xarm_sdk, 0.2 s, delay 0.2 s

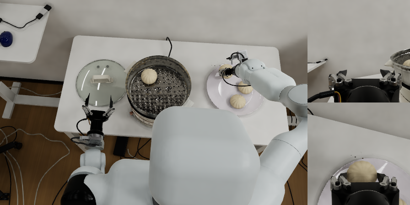R 682 -301 71, 48 14 -87, 29 -96 1, 77. L 427 294 229, 100 5 -5, 4 -98 -19, 90. Camera -49 31 1309, 39 2 -92, 7 -100 0
right.set_servo_cartesian([682.2, -300.6, 71.2, 179.6, -29.7, 17.1])
right.set_gripper_position(727)
left.set_servo_cartesian([426.8, 294.3, 229.0, -106.0, -78.7, -71.3])
left.set_gripper_position(850)

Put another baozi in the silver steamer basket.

right.set_servo_cartesian([657.6, -247.6, 145.2, 180.0, -30.2, 32.5])
right.set_gripper_position(710)
